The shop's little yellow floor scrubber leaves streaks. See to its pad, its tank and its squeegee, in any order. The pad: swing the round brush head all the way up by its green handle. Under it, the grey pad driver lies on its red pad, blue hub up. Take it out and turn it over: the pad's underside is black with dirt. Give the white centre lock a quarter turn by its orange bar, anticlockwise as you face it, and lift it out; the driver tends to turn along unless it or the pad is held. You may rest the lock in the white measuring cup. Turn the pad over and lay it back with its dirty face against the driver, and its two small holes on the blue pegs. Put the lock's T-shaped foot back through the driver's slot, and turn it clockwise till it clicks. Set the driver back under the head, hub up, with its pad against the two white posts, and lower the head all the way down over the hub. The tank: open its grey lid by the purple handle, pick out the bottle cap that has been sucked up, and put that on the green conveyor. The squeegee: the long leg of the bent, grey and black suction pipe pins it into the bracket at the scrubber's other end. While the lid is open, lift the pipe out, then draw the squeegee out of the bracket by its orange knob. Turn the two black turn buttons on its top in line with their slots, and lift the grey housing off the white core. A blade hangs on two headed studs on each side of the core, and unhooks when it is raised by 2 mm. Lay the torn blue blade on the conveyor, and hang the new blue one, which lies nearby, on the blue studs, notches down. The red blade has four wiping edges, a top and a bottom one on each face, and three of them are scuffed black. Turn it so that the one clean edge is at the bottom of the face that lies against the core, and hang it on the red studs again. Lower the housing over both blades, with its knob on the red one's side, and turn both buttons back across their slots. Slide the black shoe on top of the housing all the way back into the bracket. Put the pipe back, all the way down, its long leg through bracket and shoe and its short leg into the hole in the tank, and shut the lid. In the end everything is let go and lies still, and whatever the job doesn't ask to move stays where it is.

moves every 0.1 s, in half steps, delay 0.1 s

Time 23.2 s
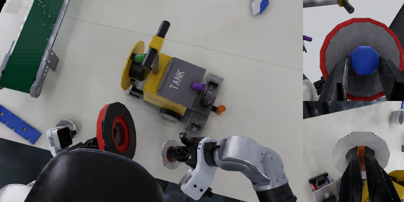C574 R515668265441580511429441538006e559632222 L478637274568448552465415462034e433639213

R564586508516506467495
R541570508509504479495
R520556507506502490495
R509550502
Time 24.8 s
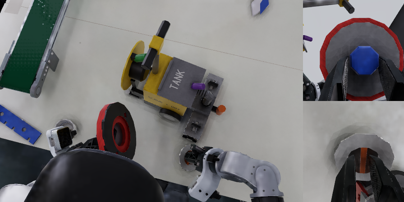C574 R525687266456588519420452537015e555637218 L478637274569449552465415462034e433639213

R494496500
R496496499
R505476497501498504500 L504474517502498485490
R517456494 L508450537505496470490
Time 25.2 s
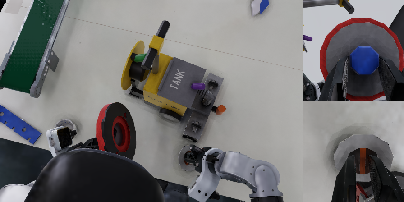C574 R524686265455587518421451537014e555636218 L478637274568448552464415462034e434641214

R504442499510504524500 L508426554505494455490
R479436505520508544500 L509414558505494449490
R460426514527512565505 L510416555506494451490
R458418521531516573505 L509420551506496453490
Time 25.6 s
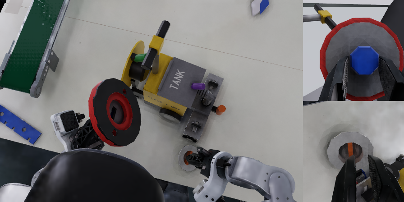C574 R522676265438574526434433535015e556634214 L479624284549430552445429456034e439646219

R456408522529518579507 L506452530503498470490
R457404519525518580505 L503478512500500485490
R459396519521518583507 L504494501e520502497
R457392519520518586505 L504494501e520502499
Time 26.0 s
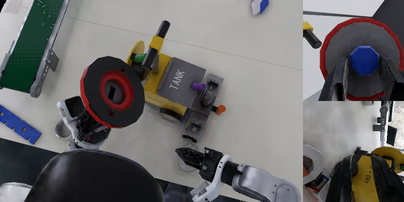C574 R513660268416532543478406528024e552638210 L480618288539424552437437454034e444649223

R457390519518516586506 L506494499
R457388519516514587500e466524494 L506498499
R457390517514512587500e458528498 L504496499
R455390518516510587500 L502496500
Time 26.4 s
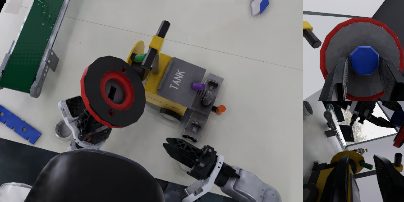C574 R506644271415489551524405519029e546642209 L480618288539424552437437455034e446649223

R459400517516510577500 L502496500
R464416513514508564500
R479450507510504539500
R488478501504500517500
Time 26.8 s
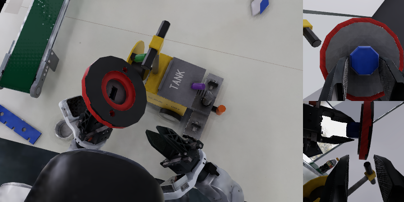C574 R500627275432450554563423508029e536648210 L480618288539424551437437455034e446649223

R493496498
R493498498
R493498498
R495498497
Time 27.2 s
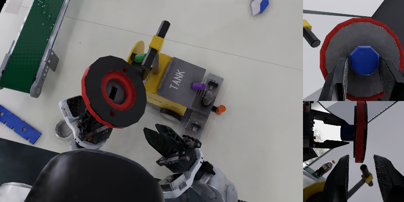C574 R499626275434447553566425507029e534649210 L480618288539423551436437455034e446649223

R495498497
R496498499
R498498499
hold
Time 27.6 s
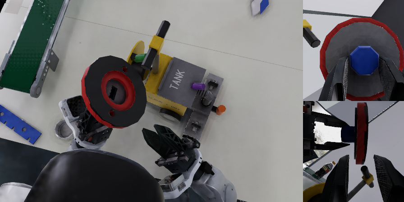C574 R498626275434446553566426507029e534649211 L480618288539423551436437455034e446649223

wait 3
R495494514500500502500
R493492522503500503500
R490490527503500505500
R495500520
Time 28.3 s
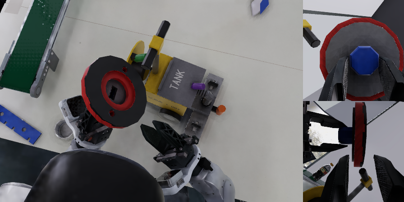C574 R498624277435444551567426505029e533649213 L480618288539423551436437455034e446649223

R492498517
R489496513
R485490514
R485486512
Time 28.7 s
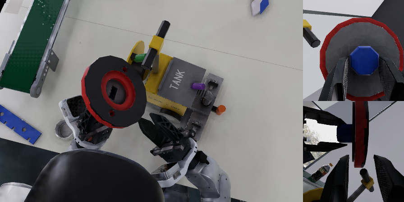C574 R496623280436444552568427506029e532650215 L480618288539423551436437455034e446649223

R490490509
R495494503
R498498500500498500478
R500498500500498502478
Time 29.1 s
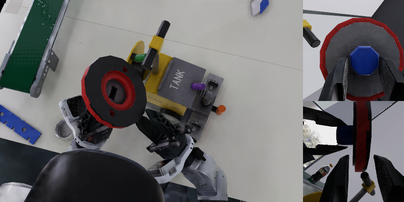C574 R495622281435444552568427505019e531650216 L480618288539423551436437455034e446649223

R500498500500500502488
R498500500500500500492
R498500499500498500492
R498502499500498498492
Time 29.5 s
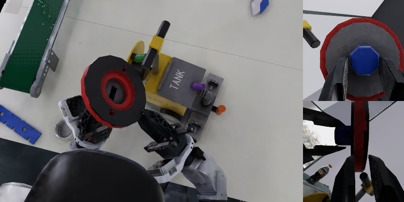C574 R495622281436443552568427505016e531650216 L480618288539423551437437454034e446649223

hold
hold
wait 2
R508490500
R519480501
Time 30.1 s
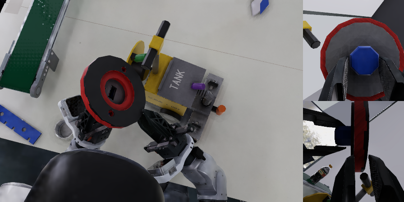C574 R495622281435444551568427506016e533650216 L480618288539423551437437454034e446649223

R529462499493496506490
R534444497489494513490
R545410489472478526490
R547390482457462534490
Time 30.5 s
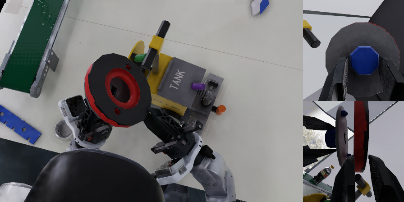C574 R499615280433447552568429516016e540646216 L480618288539423551437437454034e445649224

R547382474447446543490 L501492487513516501490
R544386470446436547490 L504484474523532500490
R542406469448432548490 L507480461531546500490e463508551
R539418467453432549490 L502480460533550500490e469504556
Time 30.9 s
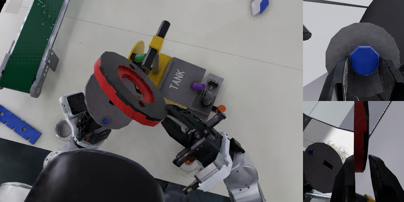C574 R505598275427447543566458562016e554636215 L481615284545418534430443457034e442650229

R533438467455432551490 L501478456535552501490
R524452465457432550490 L503480456536552503490
R513476464457434550490 L504482458534552504490
R503496464454432547490 L504482458534552504490
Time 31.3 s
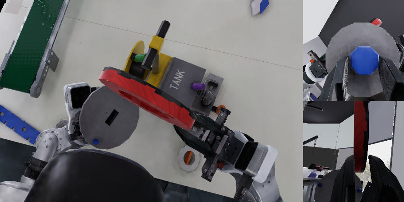C574 R509590268430435529540497591016e559630214 L482609276551414498417452470034e437650241

R489522464449434544490 L503484462532550502490
R478538462448432540490 L501484465532546502490
R459566461447432534490 L501492481517528504490
R446584460445430528490e466536482 L499500494507512502490e509500512
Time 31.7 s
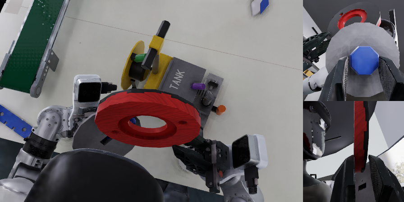C574 R506594263437426524503529596016e558631212 L483606270546417469411456484034e436648251

R438596466451436517490 L499504504e510504498
R436598469460442506490 L498502507
R455566478479464499490 L498502509
R479532489491482496490 L498500509
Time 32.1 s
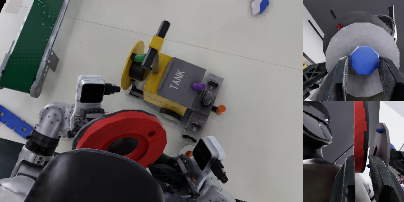C574 R496611257438425522463553576016e553637211 L483606269546418466411456487034e437649252

R493508496499496496490 L498500507
R497502497
hold
hold
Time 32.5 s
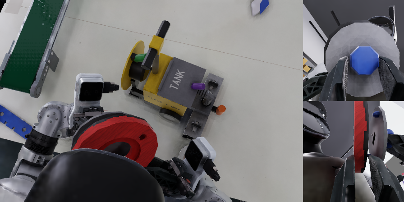C574 R495612256437426521462554575016e552638211 L483606269546418467411456486034e437648252

hold
hold
hold
hold
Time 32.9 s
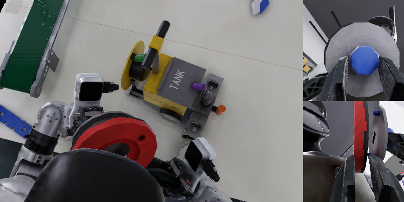C574 R495612256436426521463554576016e552638211 L482606270546418467411456486034e437648252

hold
R493506506500500502490
R489510513501502504490
R487514516
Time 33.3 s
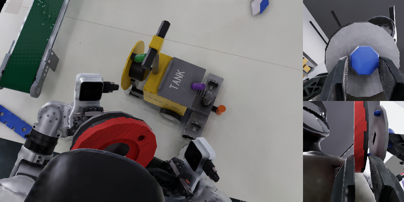C574 R495612257437425521462552576016e552639211 L483606270546418467411456486034e437648253

R489516513
R491514513
R493512512
R493512512
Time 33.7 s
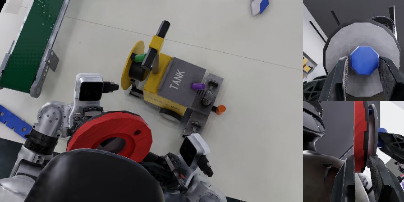C574 R493614259438425521463552577016e549641213 L483606270546418467411456486034e437648253

R493512512
R493510512
R494508510
R496508507
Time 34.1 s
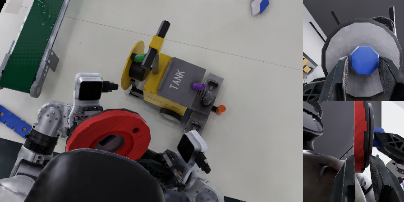C574 R493614260438424520462551577016e549642215 L482606270546418467411456485034e437648253

R496508507
R498506507
R497504505
R499504502
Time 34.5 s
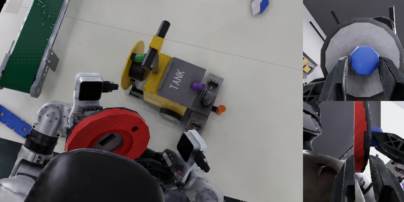C574 R492615260438424520462552577016e548642215 L482606270546418467411456486034e437648253

R499504502
R499504502
R499504502
R499504502
R499502502498500500514
R499502502498500500508
R498502500498500500505
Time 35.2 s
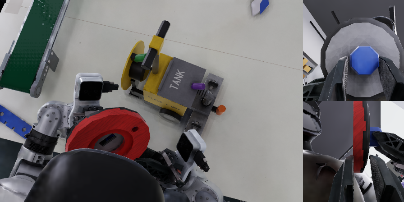C574 R492616261438425521462553576025e548642215 L483607270547418467412455486034e437648253

hold
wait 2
R515518494503500497500
R529538491506498492500
R525552494524498471500
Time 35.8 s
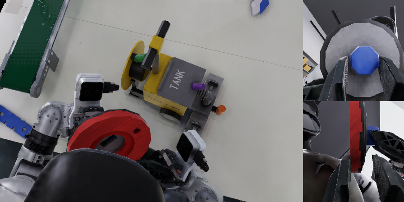C574 R493617260437425521462553576024e549642215 L483607269547418467412455486034e437648253

R515554496541496452500
R510556499557496440500
R512560499564496434500
R516562500567498433495
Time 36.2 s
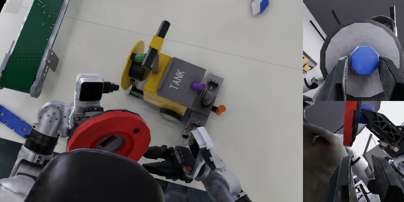C574 R495628260415447500475540588024e554638220 L483607269547418467412455486034e437648252

R523564500571498432495
R525562502574498435500 L504518507490484509490
R530562505575496437500 L505536513480472520490
R534562506577494439500 L508552516474460527490
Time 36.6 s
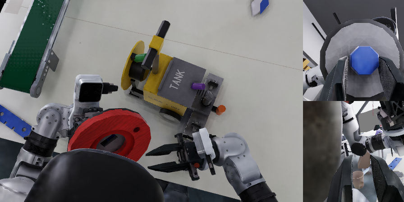C574 R499640259402487483482509598020e558634225 L483610270553419476415450483034e436649248

R539562507577494439500 L508556516473456530490e496504419
R543564507579492438500 L509558518473454530490e503502415
R548562510580490440500e523462502 L511560518474456534490
R551560512582486442495e522462498 L513562517472456536490
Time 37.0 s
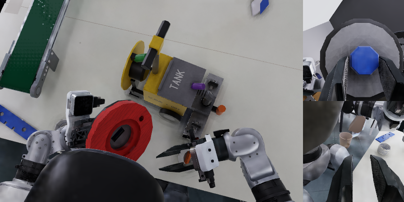C574 R504651259405525482476479595020e560631225 L484619273567426503429434474034e435649235

R554560511580482442495 L511562518472456534490
R556564510578480443500 L509558518473458532490
R566564514578478441500 L510556516475462531490
R572564517575476439500 L508536508485476520490
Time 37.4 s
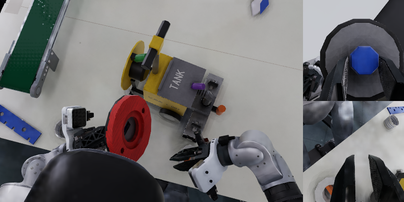C574 R513663260421561493455451575016e562626223 L485629277575444535452417471034e437647222

R577564519574474435500 L506516500494490510490
R575556520565476440500 L505504495
R571548521558478446500 L504502493
R551526520537486466500 L504502493
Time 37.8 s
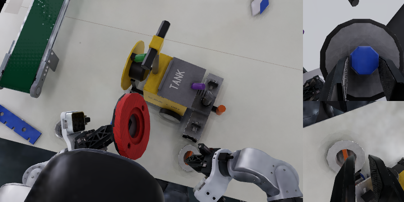C574 R525676262448584515427447543016e561628217 L486633278575450543459413471034e439646218

R533510514518494481500 L504500493
R517498510506498492500 L503500495
R510496508
R508494506
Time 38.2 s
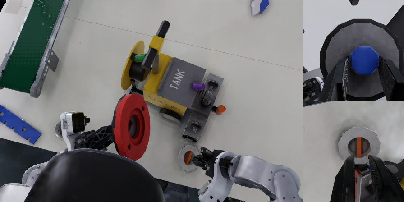C574 R528677263454587519421450536016e560629216 L486633278576451543460413471034e439646218

R508494506
R507496504
R505498503
hold
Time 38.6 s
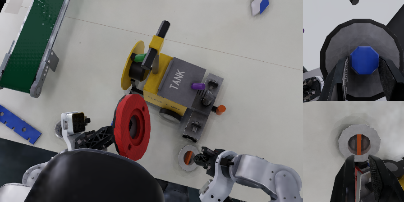C574 R529677264454587520421450536016e560629216 L486633277576451543460413471034e439645218

hold
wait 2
R493516504502500501500
R485528506505498503500
R485536506507496502500
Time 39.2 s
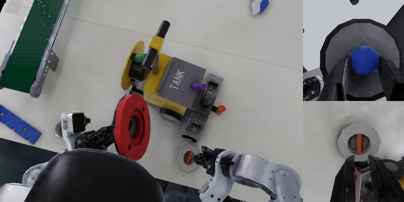C574 R528678264453586521422449535016e559631216 L486633277576451543460413471034e439645218

R488532503
R490528502
R490524502
R490520501500496500500
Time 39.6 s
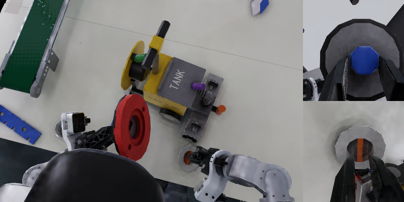C574 R526683266453585522422448533016e557634216 L486633277576451543460413471034e439645218

R489518499
R487518499
R485518500
R490516501
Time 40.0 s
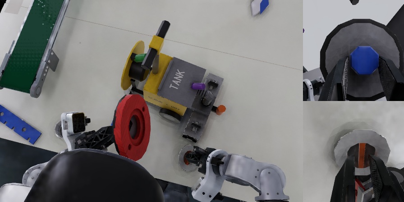C574 R525685266452585522421447533016e556636217 L486633277576451543460413471034e439645218

R494510500
R496506499
R493504498500500502484
R493504498500500502484
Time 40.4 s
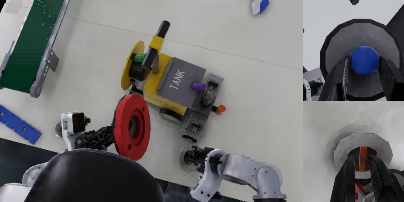C574 R524686266452585522421447533011e555637218 L486633277576451543460413471034e439645218

R495504497500500500495
R497504497500498498494
R497504497498498499494
R499504494
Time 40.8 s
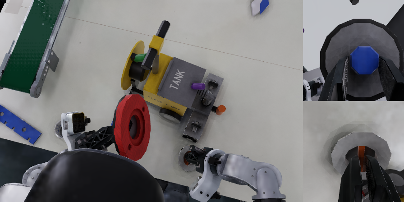C574 R524686266452585522422447532006e555637218 L486633277576451543460413471034e439645218

R499504496
R499504496
R499504496
R501504496
R499504496
R499504496
R499504496
R497474497499502502494
R496446499
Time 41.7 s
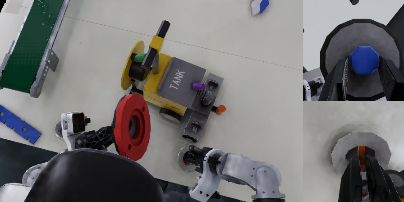C574 R524686266453586521421448532006e556635218 L486633277576451543460413471034e439645218

R479398507498502515494
R464370520499504527494
R447352526494506541494
R436348523488504549494
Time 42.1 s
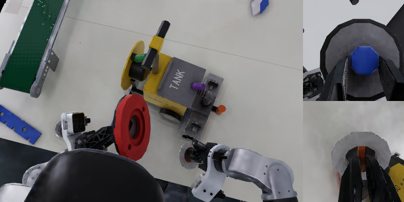C574 R521667268445581521426442534006e560629220 L486633277576451543460413471034e439645218

R432346524481502554494
R429348520476500560494
R433356521475500562494
R439362520475498562494
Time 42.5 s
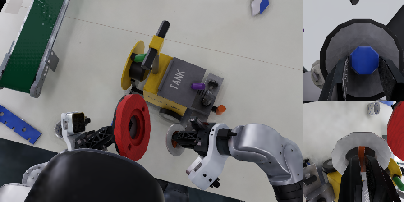C574 R510645273425565515444427540006e564623228 L486633277576451543460413471034e439645218

R449400519481500548494
R453434516487500536494
R470468512493502520494
R485480506499502511494
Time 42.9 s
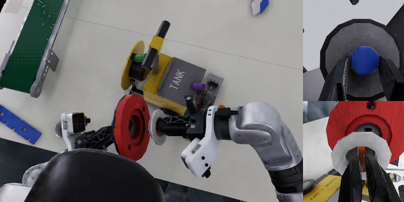C574 R501630275411545508464420548006e563623235 L486633277576451543460413471034e439645218

R497486505
R499486504
R501488504
R501488504
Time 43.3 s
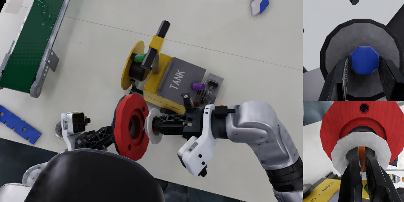C574 R500629276410543508466420549006e563623235 L486633277576451543460413471034e439645218

R501490504
R501492504
R500496502
hold
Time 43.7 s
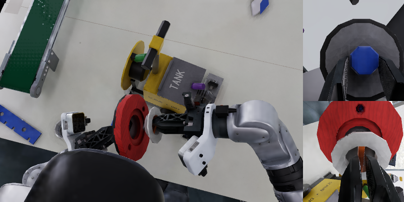C574 R500628276410542509467419548006e563623235 L486633277576451543460413471034e439645218

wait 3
R491506498499498502494
R483510498499498504494
R479514497500498506494
R483516496
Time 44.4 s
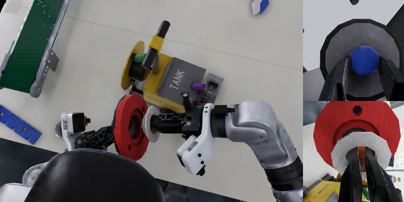C574 R498628276409539509469418548006e562624236 L486633277576451543460413471034e439645218

R484516496
R485514498
R483514498498498500494
R481514499
